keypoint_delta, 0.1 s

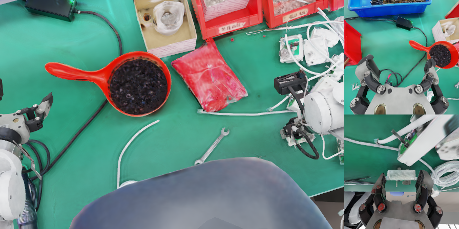R 311 1014 156, 0 100 -1, 96 0 28, 84. L -310 823 190, -7 60 80, 99 -2 11, 120. Camera 1042, 0 98 19, 100 0 0

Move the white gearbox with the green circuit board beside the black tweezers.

R499502500538501512461501490
